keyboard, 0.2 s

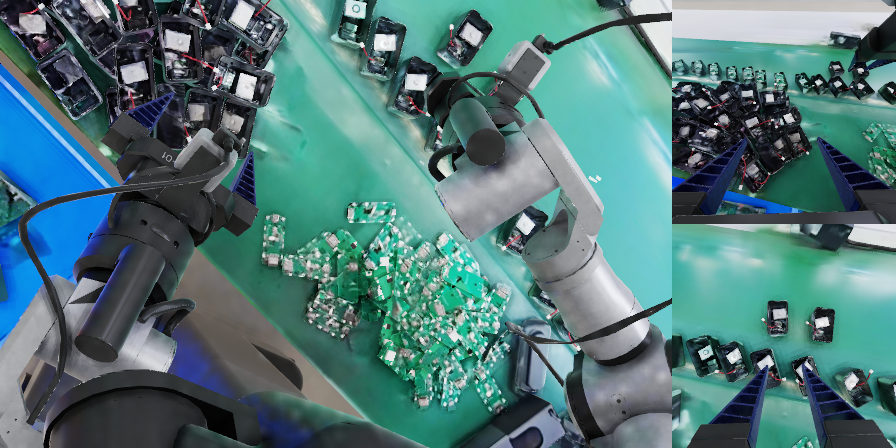R 462 871 97, 30 85 42, 82 -1 -57, 49. L 137 819 46, 48 56 68, 81 2 -58, 103. Camera 956, 32 94 -7, 95 -32 0

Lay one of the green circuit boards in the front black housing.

R> a19 f3 s52 k6 e2 j4 x8
